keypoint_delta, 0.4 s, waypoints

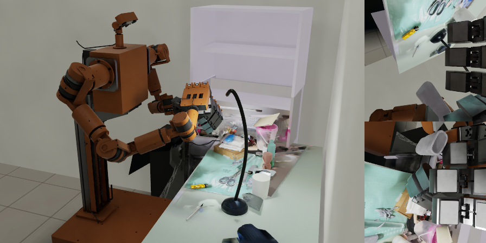R 42 587 1716, 1 95 32, -87 17 -47, 15, tips -136 -57 127, -128 -88 122, -89 -101 115, -68 -127 103. L 59 623 1748, -53 41 -74, 82 45 -35, 45, tips -134 60 128, -139 111 128, -115 139 127, -89 161 115. Camera 878, 0 34 94, 100 0 0

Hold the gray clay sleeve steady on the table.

R500502502495501496503499500t500500500i499499500m500500500r500500500 L490508484496498501504502499t500500500i500500500m501499500r500500500
